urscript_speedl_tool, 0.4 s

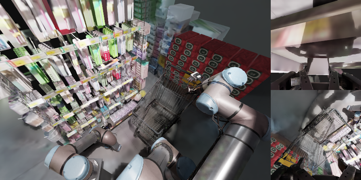R 370 533 445, 0 88 47, -100 -1 2, 87. L -381 1540 688, -36 48 80, -91 0 -41, 48. Camera 1575, 2 75 66, 100 -3 0

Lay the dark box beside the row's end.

speedl(in_tool([0.000, 0.000, 0.000, 0.00, 0.00, 0.00]), a=5) # right
rq_move(0) # right
speedl(in_tool([0.036, -0.079, -0.047, -0.39, 0.00, -0.19]), a=5) # left
rq_move(231) # left
